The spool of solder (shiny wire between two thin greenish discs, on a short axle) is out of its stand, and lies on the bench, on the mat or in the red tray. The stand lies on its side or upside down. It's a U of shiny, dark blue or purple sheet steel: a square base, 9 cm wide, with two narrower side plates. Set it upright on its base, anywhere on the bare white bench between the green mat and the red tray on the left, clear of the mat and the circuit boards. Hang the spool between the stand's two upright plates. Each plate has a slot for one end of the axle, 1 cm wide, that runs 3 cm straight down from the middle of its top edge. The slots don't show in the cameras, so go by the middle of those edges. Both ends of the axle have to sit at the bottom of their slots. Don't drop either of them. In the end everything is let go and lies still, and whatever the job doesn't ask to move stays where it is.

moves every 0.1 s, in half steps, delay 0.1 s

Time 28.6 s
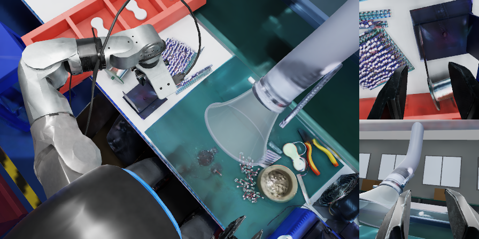C575 R536637235544440567578490439033e511637179 L481663323494600501411495454041e442606304

L466500545510546512500
L466500545512546511500
L466500542510546510506e503484503
L467500541509546511506
L463502534506544514506
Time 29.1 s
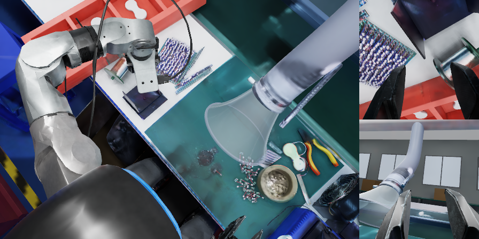C575 R536637235544440567578490439033e511637179 L476663330490599509402492483045e442605304

L457506528505544515500
L458502521503546514500
L457502520502546513500
L458502516500546514505
L459502511499542516505
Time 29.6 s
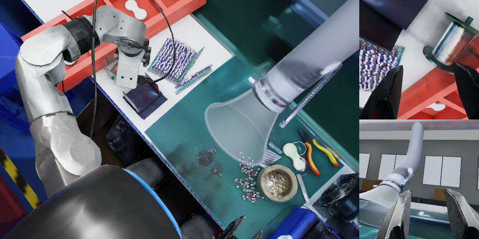C575 R536637235544440567579490439033e511637179 L470665334487598514403485517050e443603305

L468500508499528513500
L470500505498524511500
L473502505498524511500
L473502505499526513500
L479502505500518508500
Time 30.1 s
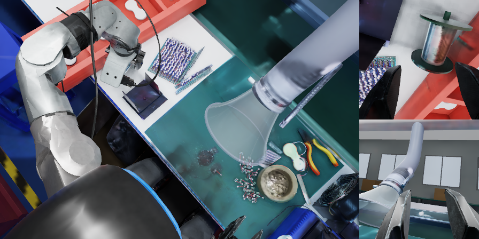C575 R536637235544440567579490439033e511637179 L465665334484598515411479541054e443603305

L480500504499518510500
L480500504499522510500
L477500504499526513500
L482500505500518511500
L486498506502510507500
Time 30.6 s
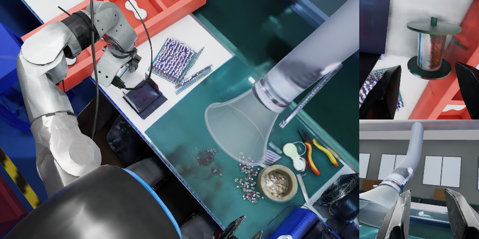C575 R536637235544440567579490439033e511637179 L462666334482597515419477553054e444603305

L493498507
L493496507
L490496507
L493496507
L493496507
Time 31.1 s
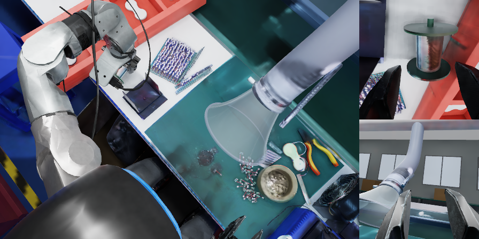C575 R536637235544440567579490439033e511637179 L461666334481597515421476556054e444603305

L495498506
L497500503
hold
hold
hold
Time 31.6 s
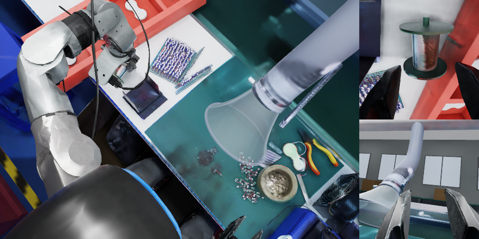C575 R536637235544440567579490439033e511637179 L461666334480597516421475556054e444603305

L494524503
L490550507503500500500
L485562513
L486562515504502498500
L492538512
L489528509
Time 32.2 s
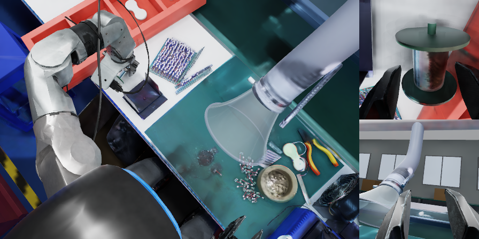C575 R536637235544440567579490439033e511637179 L459676336481597517421475556054e445607305

L492526506
L492522503501500501460
L493512502501500501460
L496504499501500501460
L497504497499500501466
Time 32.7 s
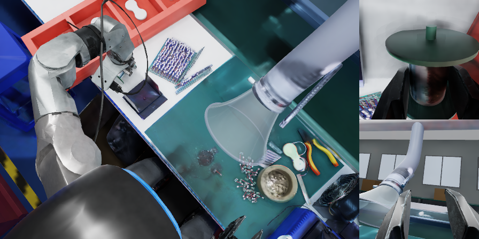C575 R536637235544440567579490439033e511637179 L459679337482597518421475556035e446609305

L496504499499498501466
L496504496499500501466
L497474497
L497444497
L501450496
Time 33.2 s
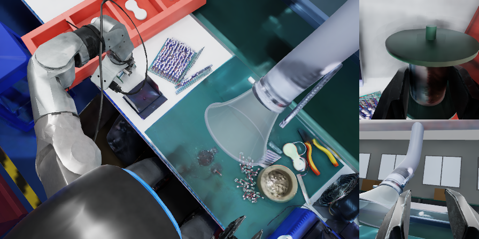C575 R536637235544440567579490439033e511637179 L457677337480596519422473556035e445608305

L514472494497496494490
L515492492496498493490
L513494495498498493490
L514494497498498493490
L513494498498496493490
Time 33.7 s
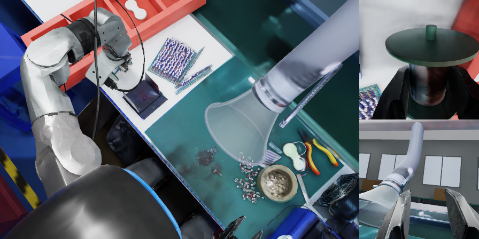C575 R536637235544440567579490439033e511637179 L457673337479596519422472557035e444605305

L510496498
L506498500
hold
hold
hold
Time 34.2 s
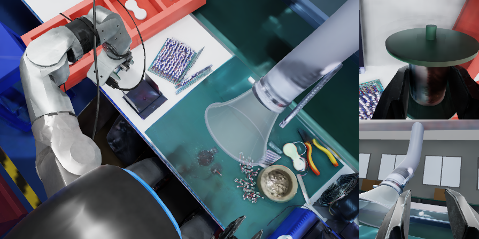C575 R536637235544440567579490439033e511637179 L458672337481597518421474556035e444604305

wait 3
L532468486504512501490
L566438474510522501490
L589420452507528498490
L590422439503526497490
L559446437497518500490
L532472439492512503490
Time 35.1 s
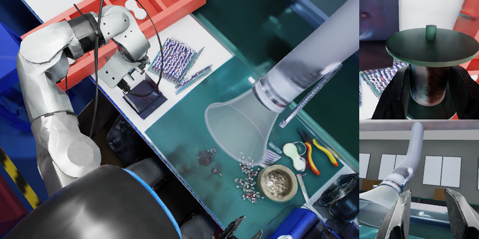C575 R536637235544440567579490439033e511637179 L474657329485595526431471566035e444601305

L511488453490506505490
L509492464492504503490
L508494471493502502490
L506494476
L505494480
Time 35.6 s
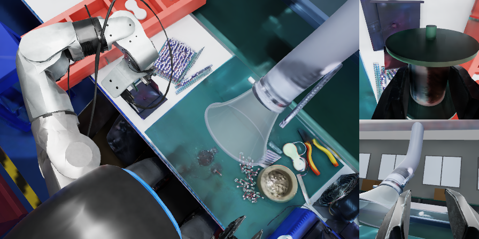C575 R536637235544440567579490439033e511637179 L475655322483596522434473570035e445600305

L505494483497502500490
L505496483
L507496484496502502490
L505496486e507484501
L504498490e506486500
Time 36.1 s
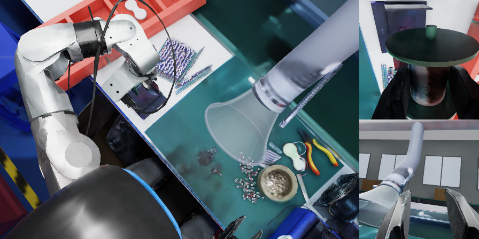C575 R536637235544440567579490439033e511637179 L476654319483596521435473571035e445599305

L497504492
L494510492
L498504496
L500502497
hold
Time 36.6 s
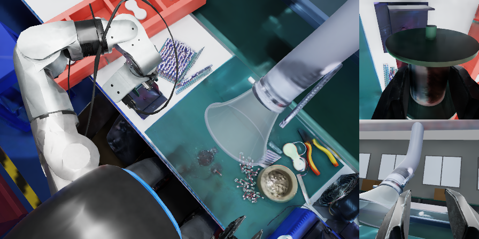C575 R536637235544440567579490439033e511637179 L476654318483596520435474571035e445598305

hold
L497510494
L495518490
L494530492
L494536503506502500490
L496542513510502501490
L502544513508504500490
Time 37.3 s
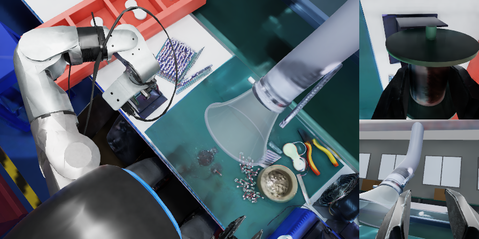C575 R536637235544440567579490439033e511637179 L475661315482597516434476571035e445600305

L502532515508504500490
L499522516508502500490
L498516517508502500490
L499518513507502501490
L499526513507502501490
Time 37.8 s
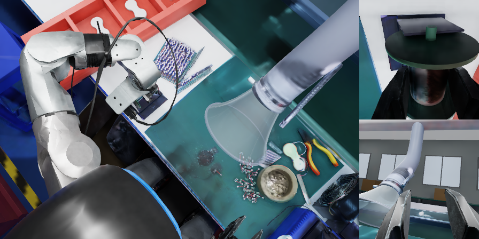C575 R536637235544440567579490439033e511637179 L476666315483597517435476572035e446602306

L499528510
L499532510
L495534506
L500500500500500500490
L500500500500500500490
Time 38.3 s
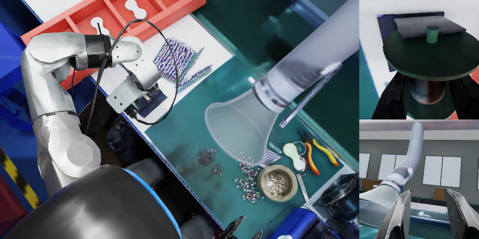C575 R536637235544440567579490439033e511637179 L475666317483596521434474571035e446603306

L500502494
L497496503
L497494503
hold
hold
